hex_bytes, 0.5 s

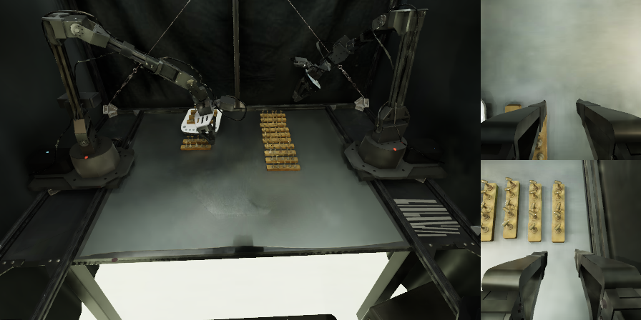R 236 499 1069, -64 77 0, 0 0 100, 27. L -101 527 788, 30 95 0, 2 -1 -100, 32. Camera 588, 0 62 79, 100 1 0

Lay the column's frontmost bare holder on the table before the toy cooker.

80080080080080080081BB059498F4800800800654
